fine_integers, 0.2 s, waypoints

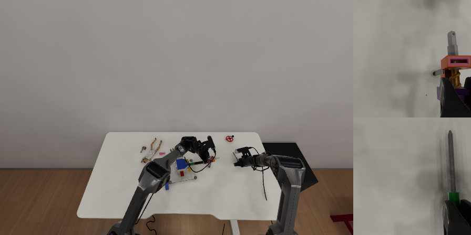R 436 -326 26, 39 11 -91, 27 -96 0, 9. L 421 -95 149, 10 -54 -84, -98 -19 1, 17. Camera -49 76 1019, 67 2 -75, 1 -100 -2
43633,-32553,2642,-29920,-4075,-6381,922,42090,-9511,14923,20875,-17120,6171,1740

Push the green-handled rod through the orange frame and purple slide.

43145,-35299,7249,-30991,-5860,-7021,0,42086,-9514,14931,20871,-17098,6197,0
